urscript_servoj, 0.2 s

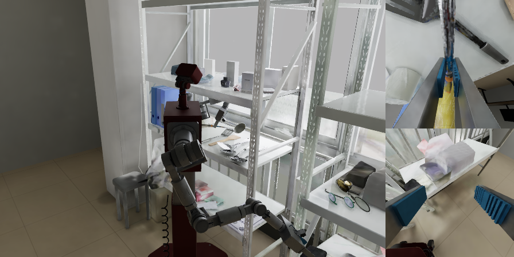R joints 113 -87 73 76 -7 -53 -159, 516 -390 -106, 74 -3 -67, -3 -100 2, 74. L joints 17 32 -38 -66 -60 129 25, 227 700 82, -36 17 -92, -36 -93 -3, 10. Torso joints 206. Base. Head 50 46. Camera -20 -1387 825, 3 94 -34, 100 -4 0
servoj([1.9808, -1.5198, 1.2779, 1.3230, -0.1291, -0.9186, -2.7700]) # right
rq_move(0) # right
servoj([0.2927, 0.5551, -0.6680, -1.1502, -1.0411, 2.2520, 0.4354]) # left
rq_move(220) # left
set_torso([0.206])
set_base([0.000, 0.000, 0.0000])
set_head([0.8680, 0.7983])

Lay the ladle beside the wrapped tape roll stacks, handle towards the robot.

servoj([0.3182, 0.5055, -0.7180, -1.1188, -1.0619, 2.2771, 0.2834]) # left
rq_move(255) # left
set_base([0.000, 0.000, -0.0003])
